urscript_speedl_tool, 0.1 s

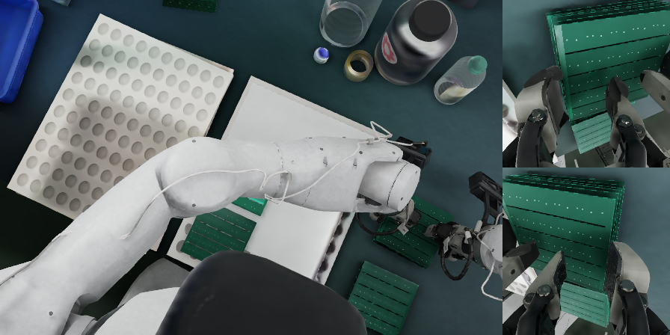R 354 1199 54, -31 93 17, 82 36 -45, 37. L 282 1201 92, 32 93 -17, 82 -36 -45, 38. Camera 1255, 0 99 15, 100 0 0

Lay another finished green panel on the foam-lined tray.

speedl(in_tool([0.005, -0.002, -0.009, 0.00, 0.00, 0.00]), a=5) # right
rq_move(177) # right
speedl(in_tool([0.006, 0.009, -0.011, -0.03, 0.00, -0.02]), a=5) # left
rq_move(177) # left
